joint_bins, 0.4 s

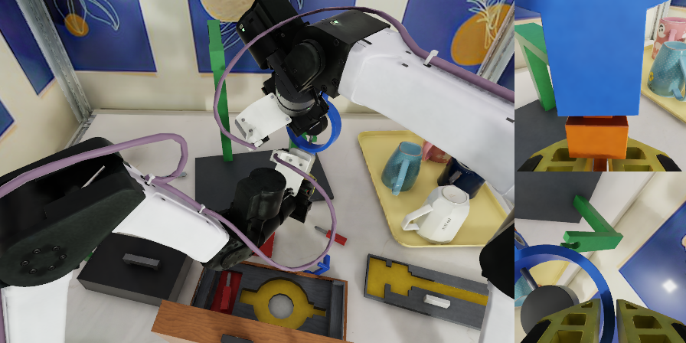R joints 45 108 114 -60 32 -92, 399 -46 279, 72 -3 -70, 57 60 56, 9. L joints -52 114 53 50 -20 -4, 374 -76 131, 84 -51 -19, -52 -85 1, 8. Camera -81 -9 606, 70 4 -71, 5 -100 -1

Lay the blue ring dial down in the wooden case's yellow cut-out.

128 128 128 128 129 129 0 128 130 127 126 128 128 0
